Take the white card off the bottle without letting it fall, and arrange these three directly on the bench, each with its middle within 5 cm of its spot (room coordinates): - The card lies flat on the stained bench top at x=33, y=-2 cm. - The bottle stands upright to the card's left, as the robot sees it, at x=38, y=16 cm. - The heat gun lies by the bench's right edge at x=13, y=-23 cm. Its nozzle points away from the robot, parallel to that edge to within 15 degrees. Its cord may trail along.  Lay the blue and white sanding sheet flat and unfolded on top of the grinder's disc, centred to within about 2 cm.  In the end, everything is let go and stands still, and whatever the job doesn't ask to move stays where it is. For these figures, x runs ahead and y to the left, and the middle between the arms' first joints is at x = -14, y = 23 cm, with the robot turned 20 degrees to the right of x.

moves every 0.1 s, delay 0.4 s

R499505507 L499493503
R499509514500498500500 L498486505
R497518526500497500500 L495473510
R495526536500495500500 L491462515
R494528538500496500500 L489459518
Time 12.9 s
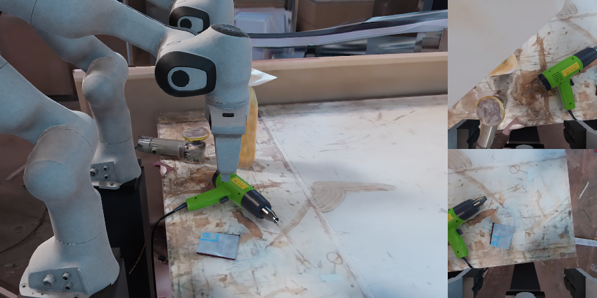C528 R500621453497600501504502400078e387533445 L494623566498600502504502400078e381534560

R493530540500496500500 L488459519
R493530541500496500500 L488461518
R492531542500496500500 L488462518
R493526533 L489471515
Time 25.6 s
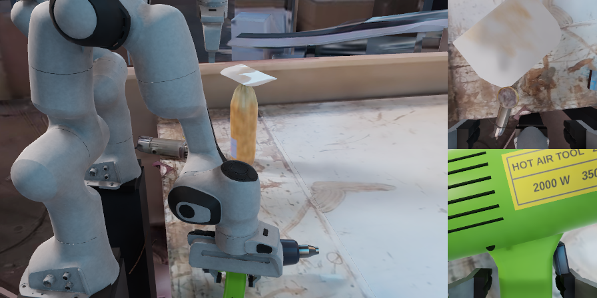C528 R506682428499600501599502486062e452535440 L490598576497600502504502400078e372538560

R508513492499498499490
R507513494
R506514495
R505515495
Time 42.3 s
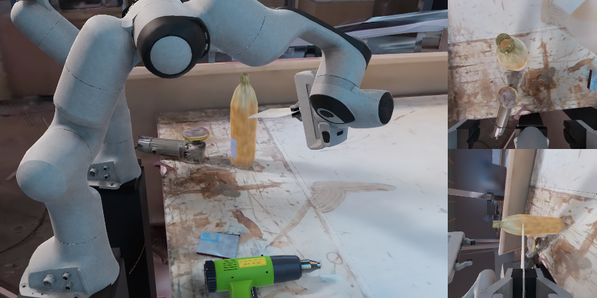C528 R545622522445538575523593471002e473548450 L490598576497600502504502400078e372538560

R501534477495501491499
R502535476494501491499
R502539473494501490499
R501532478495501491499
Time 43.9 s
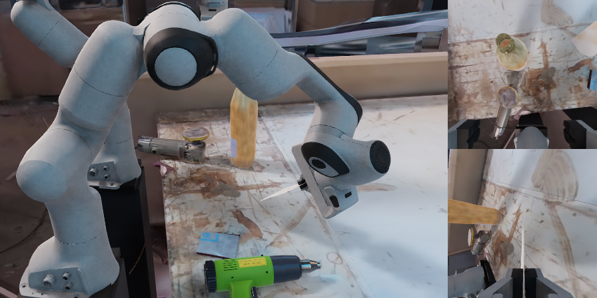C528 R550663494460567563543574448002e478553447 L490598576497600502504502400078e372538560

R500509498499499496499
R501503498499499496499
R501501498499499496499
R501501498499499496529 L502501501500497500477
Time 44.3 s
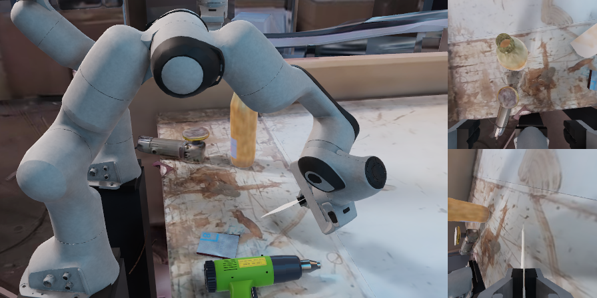C528 R550672492461568562544573447002e481556447 L490598576497600502504502400078e372538560

R501501498499499496529 L504502501500495500477
R500500498499500497522 L509503503500489499492
L514505505500484499509
R500502498499500498540 L519508508499479499500
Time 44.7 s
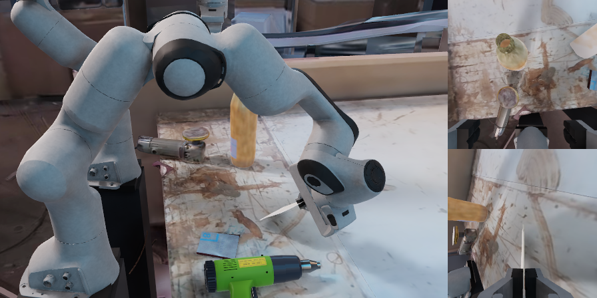C528 R550673492461569561544572447008e481556447 L490598575497600502504502400063e372538559

R500506497498501498540 L523510510499475500500
R501510496498501497535 L525510511500474500500
R501513495497501497513 L526509510500474501500
R501515495497500497505 L528507510501478501500
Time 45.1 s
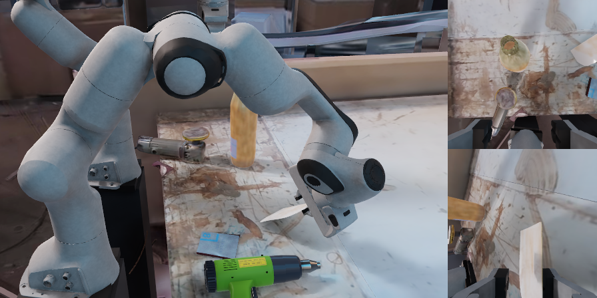C528 R550673492462571560547570447044e481556448 L492598576500600501518501402055e374537559

R502517495497500498500 L530506510501482501500
R502519496497500498500 L530506510501489501500
R503521495496500498500 L529506510501494502500
R503522495496500498500 L528506510501497502500
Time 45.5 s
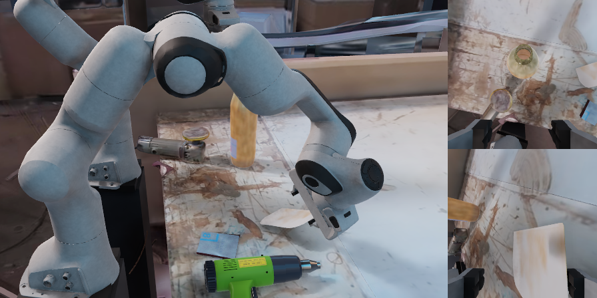C528 R551676490466574558549567444077e482557448 L497602578501600499542499409055e379535558

R503522495496499498500 L528506510
R505519492496499498500 L527505509
R508517490497499499500 L526505509
R512511486 L523504508
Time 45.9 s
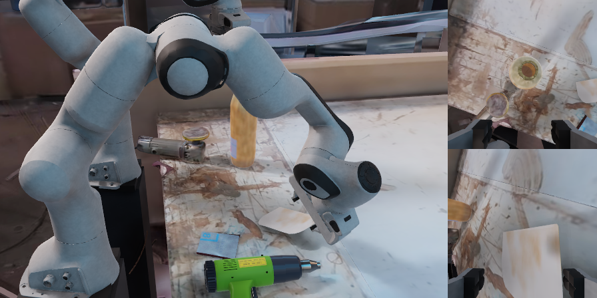C528 R553680489468577556551563442077e483558449 L503604580502600499550498414055e386532557

R517507483 L521504508
R521493481499500500500 L520504507
R521481481499500500500 L519503507
R515480485 L516502506
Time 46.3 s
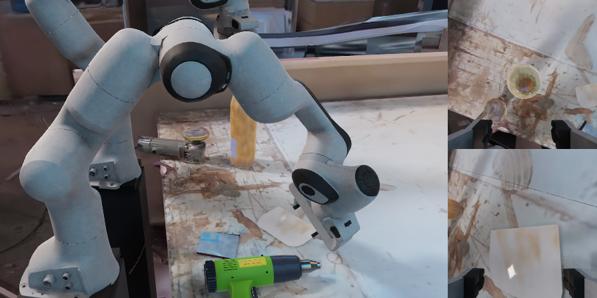C528 R554684486470579553553560440077e484559449 L508605582502600499551499414055e392530558

R511476488500500501500 L514502506
R507475490 L513502506
R504475491499500503500 L512502506
R503477491499500503500 L512502506
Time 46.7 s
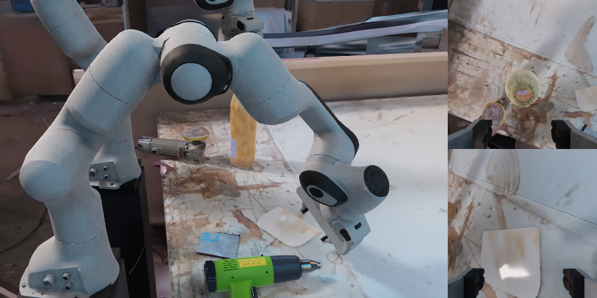C528 R560681481473581551555557439077e484560449 L512606583502600499551499414055e395529559

R502480492499501503500 L511501506
R500485493499501503500 L511501505
R500488494499501504500 L510501505
R499489494499501504500 L509501505
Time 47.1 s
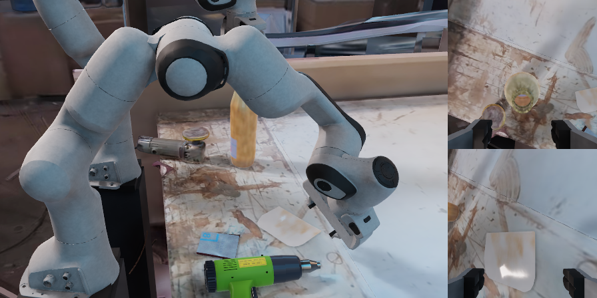C528 R562675479474582551556556439077e482558448 L513607583501600499551499414055e397529559

R500489494500501504500 L508501504
R500488494500501504500 L508501504
R500488494500502504500 L507501504
R499491495499502504500 L505501502
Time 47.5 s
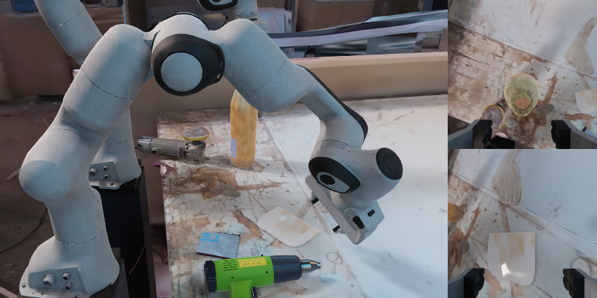C528 R563671478474583550557555439077e481556448 L514607584501600499551499414055e398528560

R498493496499501504500 L503500501
R498495496500501504500
R497497497500501504500
R497497497500501504500 L498499500
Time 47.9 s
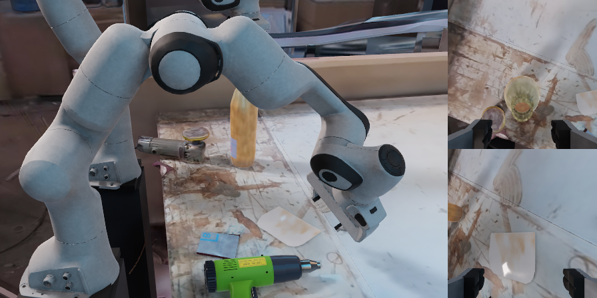C528 R564669477474583550557555438077e480555448 L515607585501600500552500414055e400528560

R498497497500501504500 L497499500
R499497497500501503500 L497499500
R500498498 L497499500
L497499500
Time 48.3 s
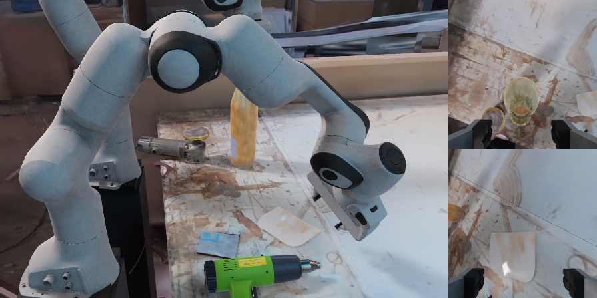C528 R564669477474583549557555438077e480555448 L516607585500600500551500414055e402528560

R500500502 L497499500
R500500503 L497499500
R500501502 L497499500
L497499500
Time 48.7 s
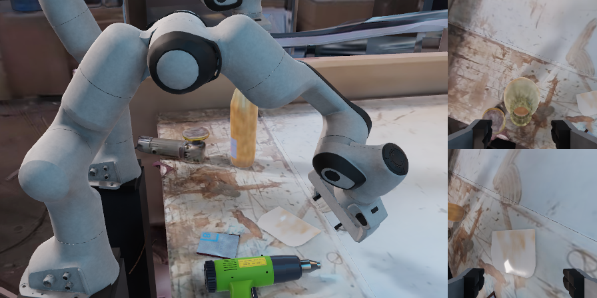C528 R563668475472582549555556438077e480555447 L516607585500600500551500414055e402528560

L497499500
L497500500
L498501500
L498501500
